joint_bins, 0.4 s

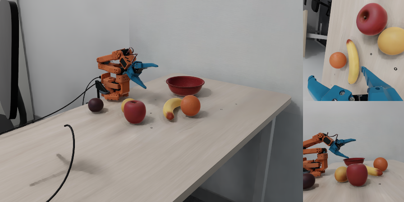R joints 5 -91 75 59 19, 167 -17 106, 73 -7 -68, -67 -22 -71, 81. Camera 876 -862 443, -59 73 -35, 78 63 0

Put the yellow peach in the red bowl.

165 182 90 157 180 184
